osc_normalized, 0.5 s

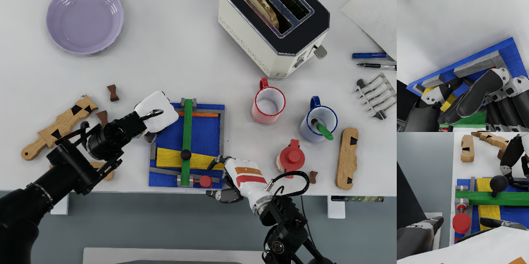R 326 -57 74, 3 84 -54, 100 -2 3, 45, tips -51 100 197, -57 164 213, -54 106 159, -75 108 152, -95 111 146. L 448 62 13, -32 -18 -93, 79 -59 -16, 0, tips 35 124 186, 39 159 193, 42 129 142, 58 138 132, 77 145 123. Camera 166 -37 1260, 22 1 -97, 3 -100 0

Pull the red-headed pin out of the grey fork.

[0.003, 0.023, -0.074, 0.000, 0.000, 0.000, 0.12, 0.000, 0.000, 0.000, 0.000, 0.000, 0.000, 0.000, 0.000, 0.000, 0.000, 0.000, 0.000, 0.000, 0.000, 0.000, 0.000, 0.004, -0.001, 0.001, -0.001, 0.000, 1.00, 0.000, 0.000, 0.000, 0.000, 0.000, 0.000, 0.000, 0.000, 0.000, 0.000, 0.000, 0.000, 0.000, 0.000, 0.000]
